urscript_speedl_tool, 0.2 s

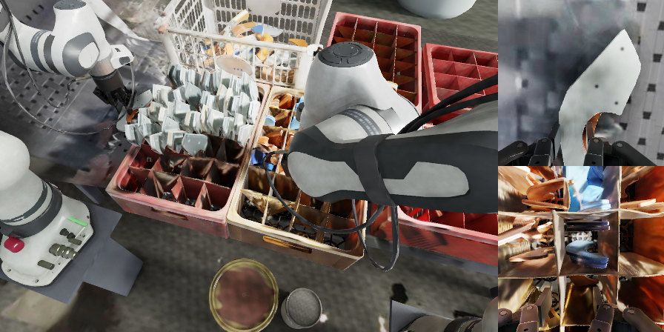R 142 575 305, 6 100 -2, 95 -7 -30, 50. L -422 697 659, 0 100 0, 99 0 -15, 31. Camera 718, 0 85 53, 100 0 0

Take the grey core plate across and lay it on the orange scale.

speedl(in_tool([0.000, 0.000, 0.000, 0.00, 0.00, 0.00]), a=5) # right
rq_move(111) # right
speedl(in_tool([0.000, 0.000, 0.000, 0.00, 0.00, 0.02]), a=5) # left
rq_move(123) # left
